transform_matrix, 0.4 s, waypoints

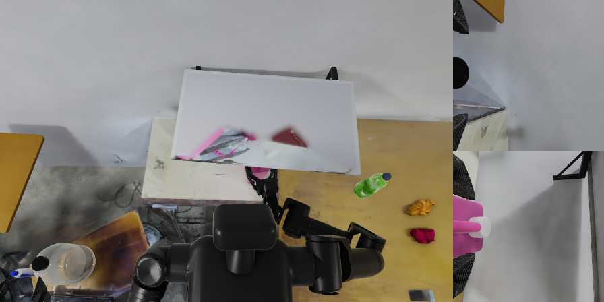R 432 -89 212, 97 20 -14, 21 -98 0, 70. L -32 697 337, 97 2 -25, 2 -100 -1, 94. Camera -2 25 1338, 38 2 -92, 2 -100 -1
right matrix: 0.134 0.206 0.969 0.432 0.031 -0.979 0.203 -0.089 0.991 0.002 -0.137 0.212; gripper: 0.070
left matrix: 0.253 0.016 0.967 -0.032 -0.008 -1.000 0.019 0.697 0.968 -0.013 -0.252 0.337; gripper: 0.094

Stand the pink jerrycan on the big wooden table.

right matrix: 0.136 0.195 0.971 0.457 0.025 -0.981 0.194 -0.086 0.990 -0.001 -0.138 0.189; gripper: 0.050
left matrix: 0.252 0.015 0.968 -0.032 -0.008 -1.000 0.018 0.697 0.968 -0.013 -0.252 0.337; gripper: 0.095
